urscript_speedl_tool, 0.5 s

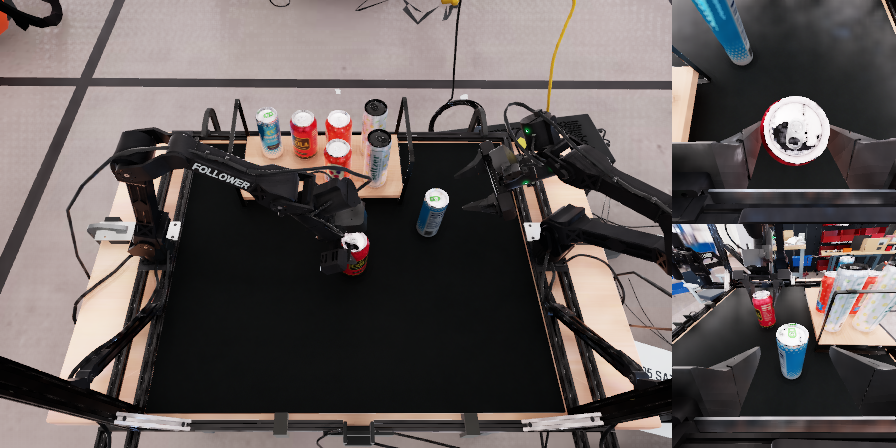R 275 805 561, -90 43 -8, -8 2 100, 79. L 38 866 458, 57 82 -4, -6 -1 -100, 66. Camera 963, 0 86 51, 100 0 0

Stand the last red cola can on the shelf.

speedl(in_tool([0.000, 0.000, 0.000, 0.00, 0.00, 0.00]), a=5) # right
rq_move(1) # right
speedl(in_tool([0.022, -0.077, -0.137, 0.16, 0.00, -0.24]), a=5) # left
rq_move(93) # left
